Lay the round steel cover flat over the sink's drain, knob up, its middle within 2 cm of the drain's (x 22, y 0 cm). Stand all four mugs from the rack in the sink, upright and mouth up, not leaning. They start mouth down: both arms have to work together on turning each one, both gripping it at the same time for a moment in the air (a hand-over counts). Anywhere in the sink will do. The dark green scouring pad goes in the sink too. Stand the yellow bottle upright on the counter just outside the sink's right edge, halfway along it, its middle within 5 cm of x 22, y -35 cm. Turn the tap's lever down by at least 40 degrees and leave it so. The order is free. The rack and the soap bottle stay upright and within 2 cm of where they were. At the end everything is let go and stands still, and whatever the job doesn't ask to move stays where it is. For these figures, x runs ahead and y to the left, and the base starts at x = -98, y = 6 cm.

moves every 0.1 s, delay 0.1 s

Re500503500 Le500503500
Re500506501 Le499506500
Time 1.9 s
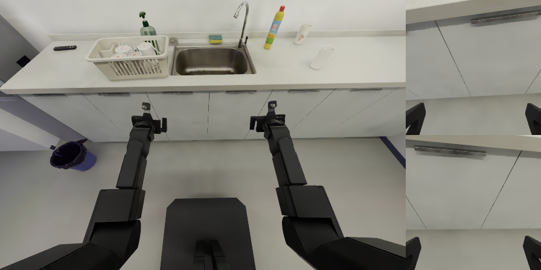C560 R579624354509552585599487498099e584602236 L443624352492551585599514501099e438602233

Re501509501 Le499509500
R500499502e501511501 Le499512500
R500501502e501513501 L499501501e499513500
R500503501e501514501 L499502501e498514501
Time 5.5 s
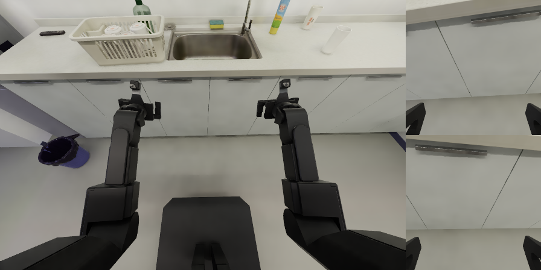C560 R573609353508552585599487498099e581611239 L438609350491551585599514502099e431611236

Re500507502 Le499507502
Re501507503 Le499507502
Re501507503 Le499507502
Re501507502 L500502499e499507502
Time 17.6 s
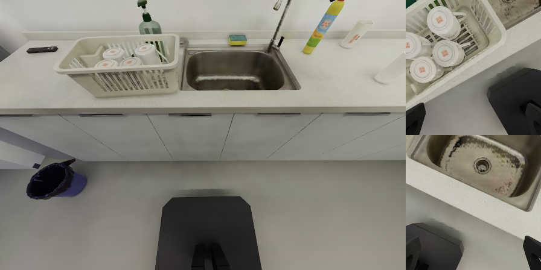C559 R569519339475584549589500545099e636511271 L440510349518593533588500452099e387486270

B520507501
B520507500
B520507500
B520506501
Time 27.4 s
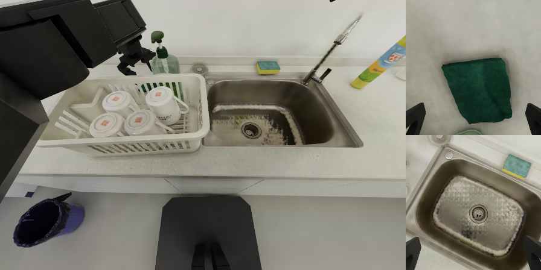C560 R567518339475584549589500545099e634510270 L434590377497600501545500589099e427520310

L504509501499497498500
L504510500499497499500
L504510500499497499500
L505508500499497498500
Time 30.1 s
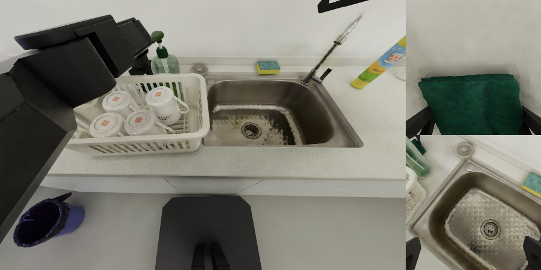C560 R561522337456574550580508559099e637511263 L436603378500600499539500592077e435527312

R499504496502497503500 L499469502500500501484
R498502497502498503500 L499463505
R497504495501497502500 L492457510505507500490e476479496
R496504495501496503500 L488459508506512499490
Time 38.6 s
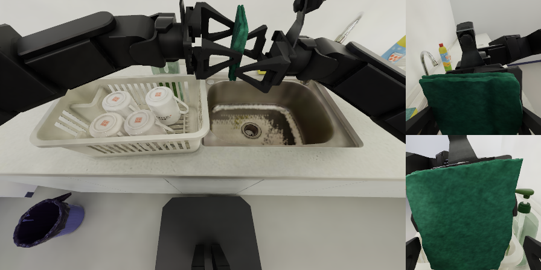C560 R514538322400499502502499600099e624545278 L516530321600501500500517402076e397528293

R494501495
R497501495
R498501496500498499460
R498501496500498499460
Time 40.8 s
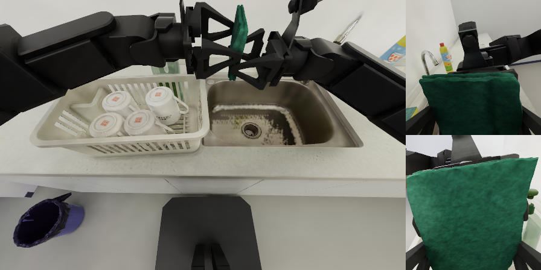C560 R512538322400500501501499600074e623545279 L516530321600501501500517402076e397528293

R527510500500500494490 L500500499500501499525
R530511502499501494490 L500501501500500500519
R531517509499503490490 L485501502503500501500
R527524509499502486490 L470501503505501502500
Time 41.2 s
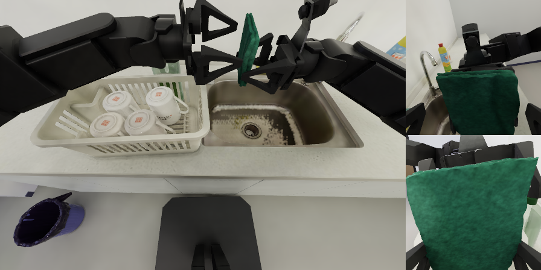C560 R519542320400507498498498600074e627542276 L516531320600501498498518402099e396528292

R521518509499503489490 L470500508504499502500
R523519509499503488490 L474501513509497505500
R524525507499501484490 L482498507515501507500
R521518508499502489490 L487491505511501504500
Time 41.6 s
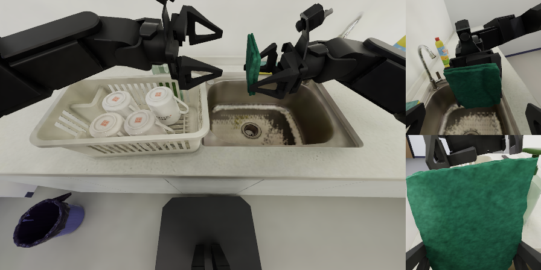C560 R526551321404526498497499600074e629538274 L508535320600508496494526404099e392526289

R523518509500503490490 L484492510512500504500
R525526508500502485490 L481497508516501507500
R522521508500503488490 L484493509511499504500
R522519508500503488490 L483491508512500504500
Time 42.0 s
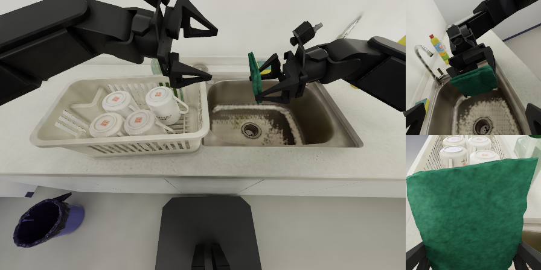C560 R533559323410543498498499600074e630534274 L504535321598517494488541410099e390523288

R526526507500501484490 L482496506515502507500
R522519507500502489490 L485492508511500504500e494497494
R523519509500503489490 L484492509512499504500e493498493
R527526507500502484490 L483497507515501506500
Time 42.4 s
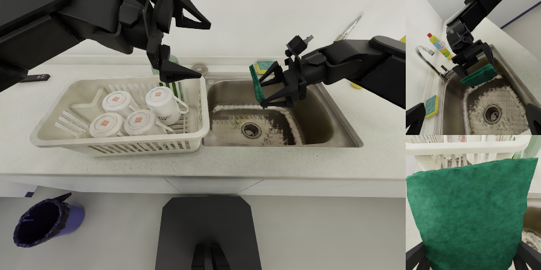C560 R539567324418557498497499600074e631532274 L499535322596526495481555418099e389520286

R522520507499502488490 L486499504509501504500
R523519507500502488490 L485496505510500504500
R527524507500502484490e501501499 L483496505515502507500
R521519506500502489490e501503498 L485493503511501504500
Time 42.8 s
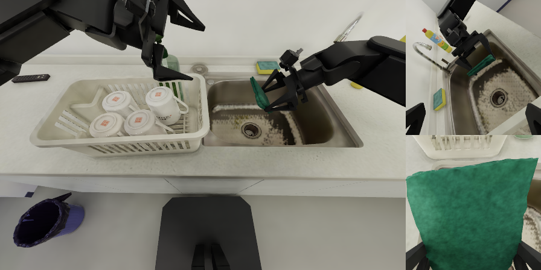C560 R546575326431572499498499600074e631531275 L495538324593536497473564428099e388520285

R519519506500502490490 L486493503508502507500
R525527505500502485490 L483499502508505513500
R519521504499502489490 L487494504507502509500
R518521503499501489490 L488497506505502509500
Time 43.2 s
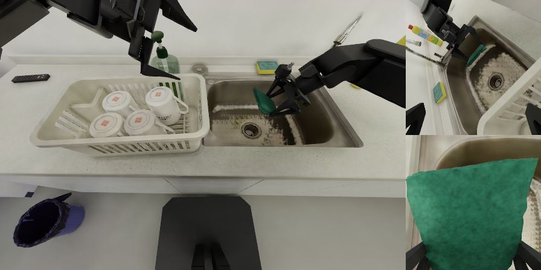C560 R554584328445584500499499600074e630531275 L490538324588547497461568437099e387516284

R522527505500501484490 L483506504505505514500
R515520505499501489490 L489499506505502510500
R511520503499501490490 L493497504505503509500
R517527505500501485490 L488504502505506514500
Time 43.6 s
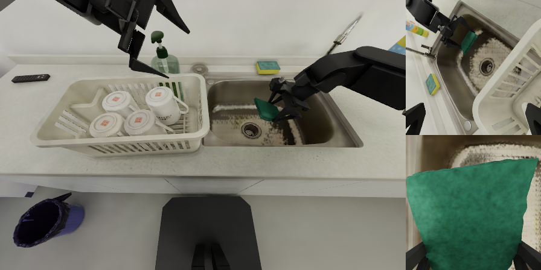C560 R561592329461592500499500600074e629531276 L484540326579561496448564443099e388511284

R513521503500500489490 L492500504504503510500
R509523501499501494490 L494496503504503508500
R514530502500501492490 L490502502504504511500
R514535499498501492490 L491501503505504511500
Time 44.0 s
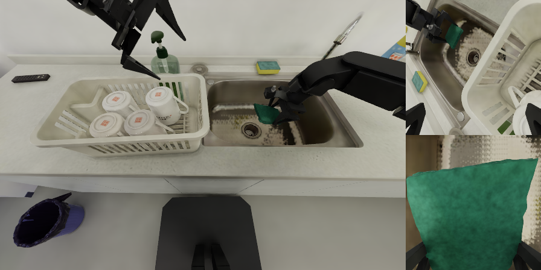C560 R565600331475597502499498600074e627533279 L480543327568573496436557449099e389507286

R510537498497501495490 L493500501504504510500e507475501
R510538500499501495490 L492502500504505511500e507472500
R512541498498502495490 L489504502506505514500
R510541496498501495490 L494504497504505512500
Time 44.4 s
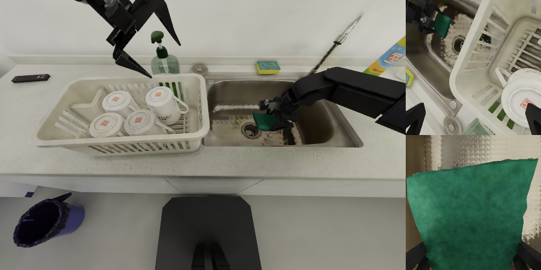C560 R569613331483599502499498600074e625538280 L475545329555583497425548454099e392499286

R509542497498501495490e491525501 L495505496504506512500
R507542495498501495490e490526501 L493505498504506512500e511474500
R505541496498502496490 L492506498504505513500e512471499
R506538499499502496490 L490507498504505514500
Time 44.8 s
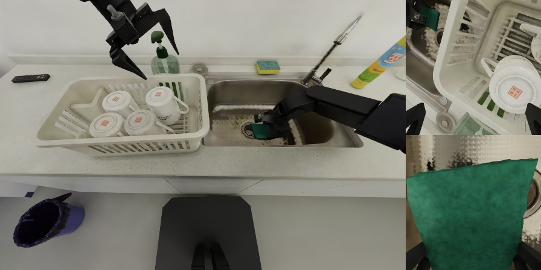C560 R572629330491600500498499600074e621546281 L471548330541591499416537461099e396493288

R508539499499502495490 L492508498504505513500
R508541495498502495490 L491512497502503513500
R507539493498501495490 L492512498501502512500e516483504
R507533494498501496490 L493512499501502511500e516482503
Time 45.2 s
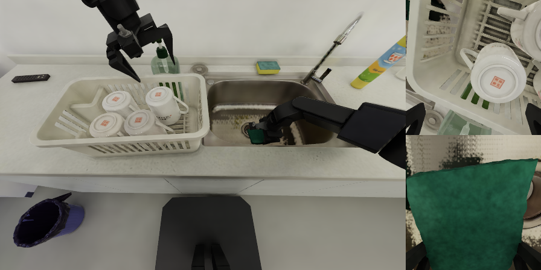C560 R573642331496600502499498600074e617552283 L467554330524597500409523465099e400487289

R507526495498501497490 L493507499500501510500
R507517496499501498490 L497503499500501505500
R506514495 L497504500501501505500
R504515494 L495506501501500506500e511488501
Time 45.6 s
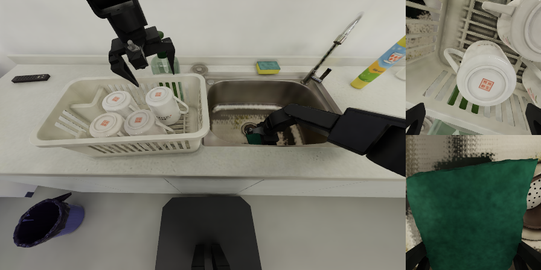C560 R574650330498600501499499600074e613556284 L465558330514599499407513466099e405483291

R504516494 L497507500501501506500e514486502
R503514494 L497504500500500506500
R503512495 L497502502501500505500
R504512495 L496504502501500505500
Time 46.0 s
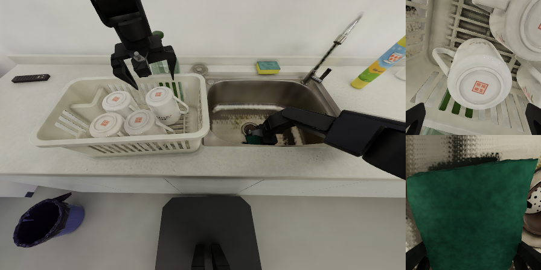C560 R574653330498600501499499600074e612557284 L464561330506600499406506467099e409481293

R504513494 L497505501500500504500e511490501
R504513494 L497505501500500504500e512490501
R504509495 L496499501501499504500
R504507496 L499495502
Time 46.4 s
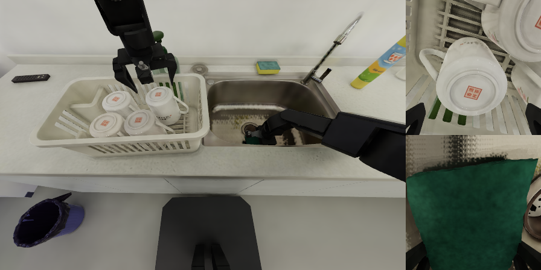C560 R574656329498600501500499600074e611558284 L462565330500600499405500467099e412479294

R504506495 L501494501
R504506495 L500495501
R504505495 L500495501
R504505495 L500495501
R503505496 L500496501
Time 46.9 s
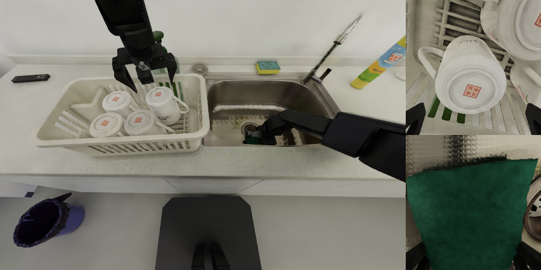C560 R574656329498600501500499600074e611559284 L462564330499600500406499467099e413479294

R503505496 L500498501
R503505496
R503505496
R503505496
R503505496
R503505496
R503505496499501499515 L502513501500494499500
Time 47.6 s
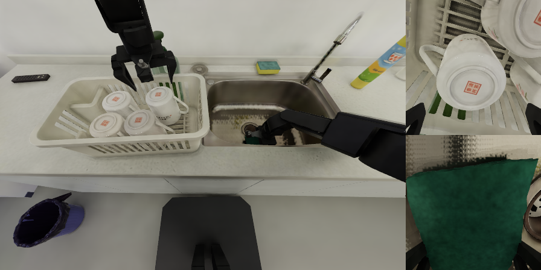C560 R574656329498600501500499600074e611559284 L462563330499600500406499467099e413479294

R503505496499501499515 L503526502499487499500
R502504496499500499512 L502539501498491499500
R500503496 L499542499497497500500e506519512
R499488495 L498531499e508508507
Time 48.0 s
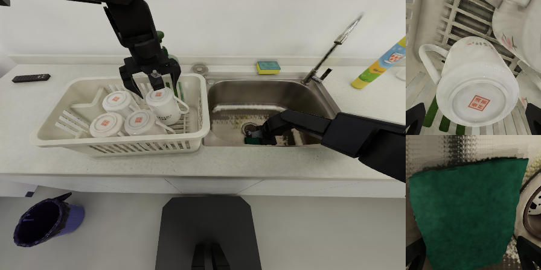C560 R575656330499600502501498600086e611559284 L464571331502600501410502457099e412486297

R498473495 L494524497499500503500
R493472499500500503500 L500516497
R498465507502501506500 L502513495
R494457509502502510500 L502510495
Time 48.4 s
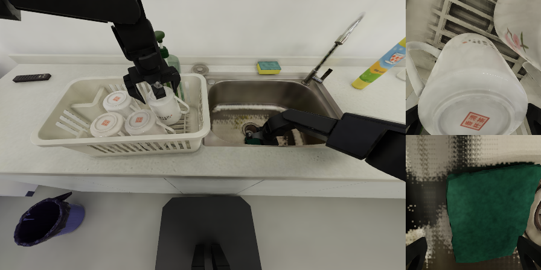C560 R574652324500600497499503600087e614557282 L462577332500600502410501456099e413487298

R493450512503503513495 L502509496498501500460
R492451511502503514495 L501509496498501500460
R491454508501503514493 L500498498500501501460
R490455508502503515500 L501487498501501500460
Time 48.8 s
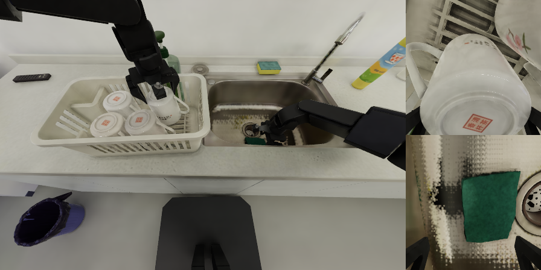C560 R571638324484599494503507600082e621551279 L463577332501600502410502456090e413487298

R491454508502503515495 L501467498502501500460
R493454507502503514500 L502449499
R492453508502503514494 L503438499503501499490
R490453506501503515500 L502441497e505455476
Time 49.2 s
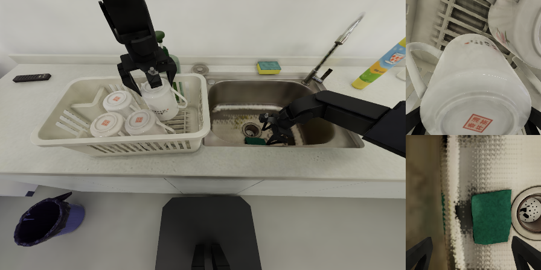C560 R568625323465593492505511599075e626546275 L462565331499600502411500455090e413480295

R492453506502503515494e511489488 L506449493500501498490e507459477
R493454505502503514500e511490488 L507454492499501498490
R492455504501503515495 L512474493498500490490
R492458500500502514500 L513487497499498484490
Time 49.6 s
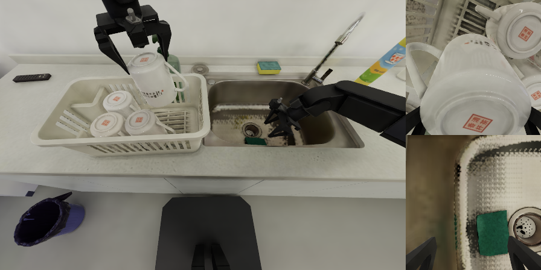C560 R564610322446584491507514599068e629542272 L465547328505600498411503455090e414467287

R492456503501503514494 L511492497497496480490e477507489
R493453504502503514500 L507496498497495480490e475511490
R493453503502503514495 L508499498496496482490
R492454502502502514500 L510500498496496481490
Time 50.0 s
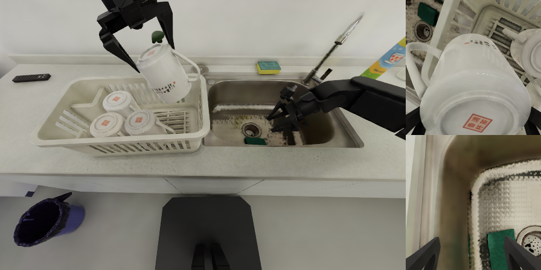C560 R560598321431571490507520598061e632539269 L472543326530595496416524452090e407469284

R491455501502502514495 L513500497496496480490
R489455502502503514500 L513499498497496480490
R488456500501503514494 L513499495496496480490
R487455499501502514500 L513500494496497480490
